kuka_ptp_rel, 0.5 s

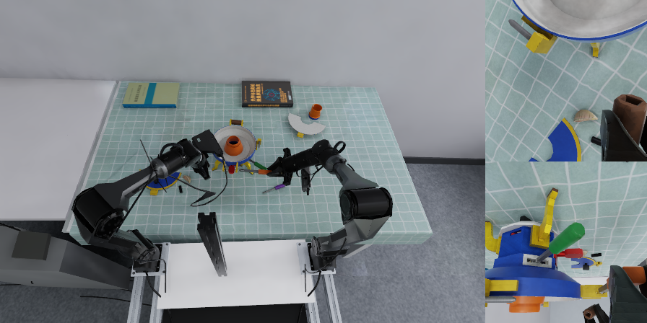R joints 4 88 -48 53 57 71, 267 -131 144, 7 70 -71, -100 10 0, 16. L joints -43 83 -63 17 55 12, 286 124 170, 39 -4 -92, -81 -49 -33, 19. Camera -194 -8 968, 52 -2 -85, -1 -100 2

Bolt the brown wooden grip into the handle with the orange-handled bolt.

R: GRIP(0.0)
L: PTP_REL {A1 -11.92, A2 2.68, A3 -3.06, A4 14.29, A5 1.54, A6 -1.48}
L: GRIP(0.0)
